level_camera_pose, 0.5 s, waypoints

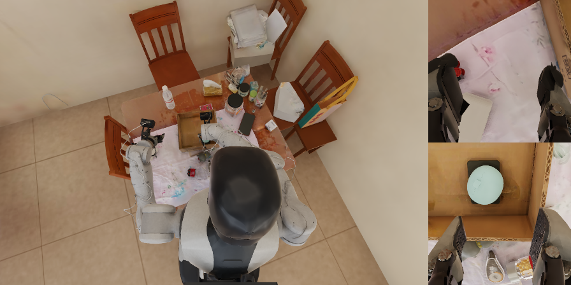R -9 1127 443, -4 94 32, 99 0 13, 65. L -319 1097 432, 9 71 70, 99 0 -13, 70. Camera 1255, 1 94 33, 100 -1 0
R498782361496594532599500513065 L420774358509571570599500487070

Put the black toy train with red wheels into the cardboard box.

R543780350493596527597500525066 L400795363493591541598500518067
